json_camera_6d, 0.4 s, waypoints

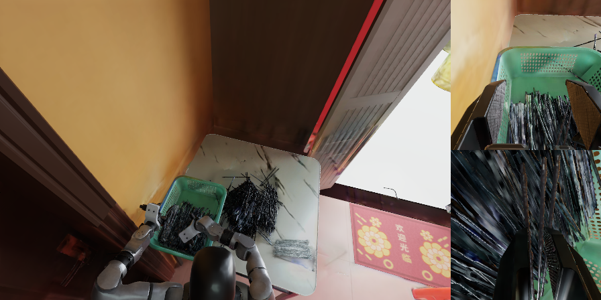R -174 366 1011, -54 31 78, -54 -84 -4, 12. L -256 240 906, 27 -46 85, 96 22 -18, 49. Camera 1102, 1 -64 -77
{"right": {"position": [-0.174, 0.366, 1.011], "rotation": [-0.641, 0.447, -0.624, -0.542, -0.839, -0.045], "gripper": 0.012}, "left": {"position": [-0.256, 0.240, 0.906], "rotation": [0.101, -0.860, -0.501, 0.958, 0.219, -0.183], "gripper": 0.049}}

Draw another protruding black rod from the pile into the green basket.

{"right": {"position": [-0.175, 0.364, 1.007], "rotation": [-0.627, 0.466, -0.624, -0.557, -0.829, -0.058], "gripper": 0.010}, "left": {"position": [-0.256, 0.241, 0.906], "rotation": [0.102, -0.860, -0.500, 0.958, 0.220, -0.182], "gripper": 0.050}}
